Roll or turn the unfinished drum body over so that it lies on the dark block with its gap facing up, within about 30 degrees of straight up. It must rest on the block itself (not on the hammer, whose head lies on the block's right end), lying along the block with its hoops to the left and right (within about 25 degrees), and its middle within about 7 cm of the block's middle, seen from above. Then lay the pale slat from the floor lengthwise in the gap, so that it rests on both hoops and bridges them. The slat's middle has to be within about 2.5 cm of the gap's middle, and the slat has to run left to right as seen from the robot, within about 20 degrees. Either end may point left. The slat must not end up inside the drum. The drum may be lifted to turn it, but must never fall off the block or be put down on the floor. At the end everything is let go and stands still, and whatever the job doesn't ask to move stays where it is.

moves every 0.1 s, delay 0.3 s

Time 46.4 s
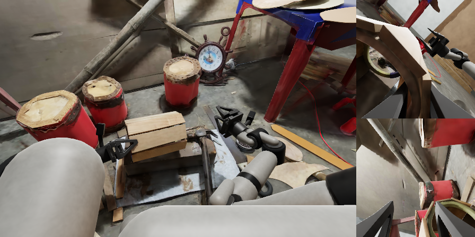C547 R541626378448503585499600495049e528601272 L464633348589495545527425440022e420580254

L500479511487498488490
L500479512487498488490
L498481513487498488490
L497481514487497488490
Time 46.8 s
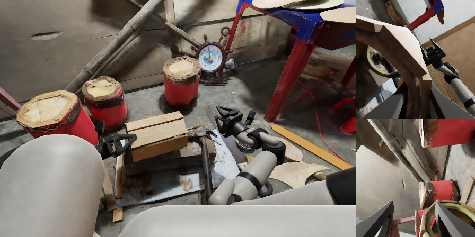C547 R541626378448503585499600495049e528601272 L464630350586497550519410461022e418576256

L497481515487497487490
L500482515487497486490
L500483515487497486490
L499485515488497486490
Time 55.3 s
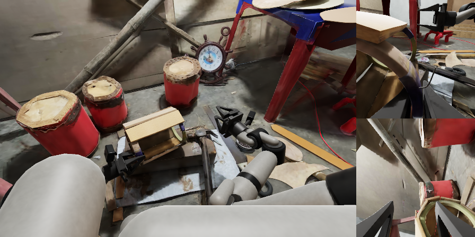C547 R541626378448503585499600495049e528601272 L470643339587493549548485414014e430595244

L501481510488504490490
L501479511488504490490
L502478510487505490490
L501477510487505490490
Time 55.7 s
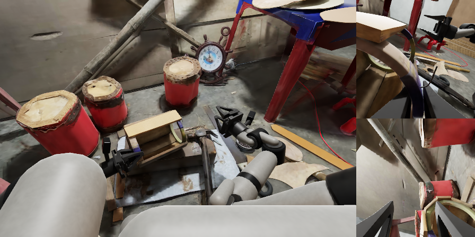C547 R541626378448503585499600495049e528601272 L469641341587493549542459419013e425590245

L500476512487505490490
L501477512487505490490
L500478513487504490490
L499481514487504490490
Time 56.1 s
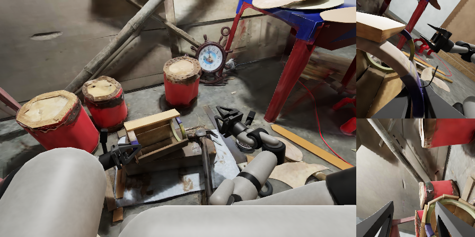C547 R541626378448503585499600495049e528601272 L468636344588493547534439428013e422585249

L499483514486504490490
L500483516486504490490
L502483517487504490490
L501486517487504490490
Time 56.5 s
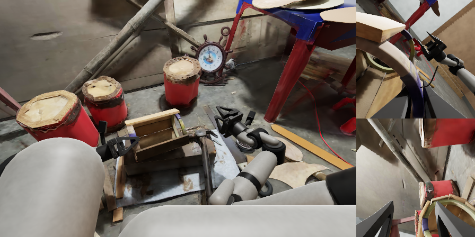C547 R541626378448503585499600495049e528601272 L465632349589495545522418447013e420580256

L501489517487504489490
L503494517487505489490
L505497516488505490490
L507493512493503493490
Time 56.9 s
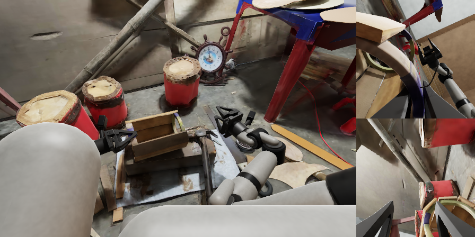C547 R541626378448503585499600495049e528601272 L462631355590496543512406467013e423578265

L509493508500502496490
L507499504502502497490
L505503501501501497490
L506500502502501497490
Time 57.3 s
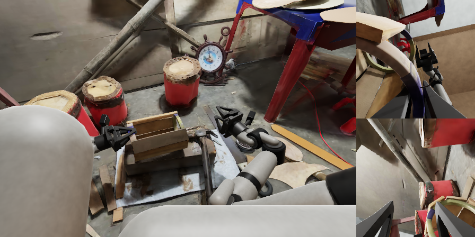C547 R541626378448503585499600495049e528601272 L462632359591495541505402479013e428578274

L506501502
L505502502
L504501501
L505502501
